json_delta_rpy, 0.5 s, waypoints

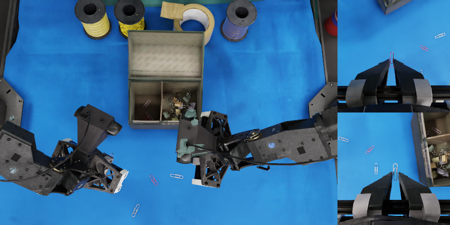R -89 -48 104, 6 51 -86, 99 -14 -2, 7. L -112 136 98, 20 -27 -94, -46 -87 15, 6. Camera -159 11 781, 23 -2 -97, 1 -100 2

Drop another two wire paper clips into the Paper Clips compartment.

{"right": {"position": {"x": 57.9, "y": 66.8, "z": 36.6}, "rotation": {"roll": 7.3, "pitch": 2.4, "yaw": -1.3}, "grip": 0.00}, "left": {"position": {"x": 105.1, "y": -36.3, "z": 31.5}, "rotation": {"roll": -10.2, "pitch": 1.3, "yaw": -7.4}, "grip": 0.00}}
